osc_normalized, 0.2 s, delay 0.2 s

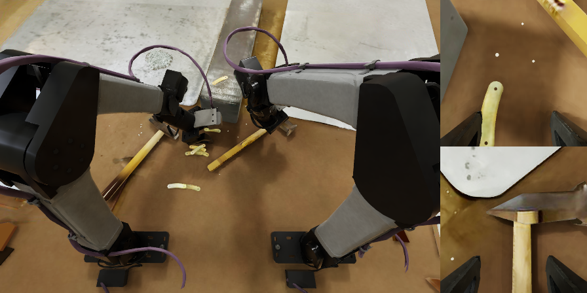R 362 -157 56, 30 -36 -89, -80 -61 -2, 50. L 328 35 17, 1 -62 -78, -100 -3 1, 53. Camera 50 -2 562, 39 0 -92, 0 -100 0

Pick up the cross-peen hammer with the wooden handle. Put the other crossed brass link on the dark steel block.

[0.000, 0.000, -0.003, 0.000, 0.003, 0.006, -0.12, -0.002, 0.000, -0.002, 0.000, 0.000, 0.000, -0.21]
